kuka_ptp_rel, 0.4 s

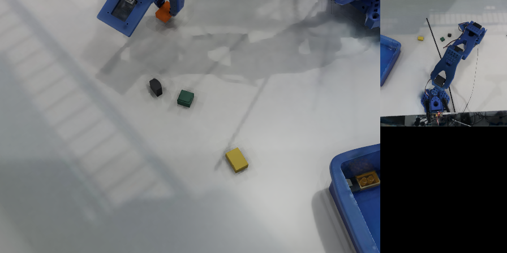R joints 40 38 -24 77 144, 188 -162 28, -3 -1 -100, 17 -99 0, 14. Camera 454 171 540, -29 -33 -90, -73 68 -1

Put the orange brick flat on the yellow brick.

PTP_REL {A1 -18.89, A2 -13.79, A3 14.90, A4 -3.72, A5 0.51}
GRIP(0.0)
